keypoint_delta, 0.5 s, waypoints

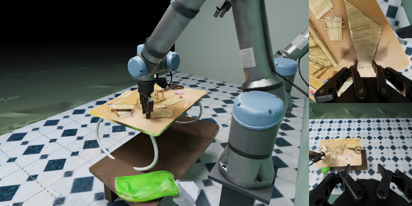R 352 0 1237, -40 88 26, 57 2 82, 88. L -40 428 880, 0 100 -3, 34 -3 -94, 49. Camera 441, 0 39 92, 100 0 0

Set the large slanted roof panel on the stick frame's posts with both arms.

L510493493469503549497497473
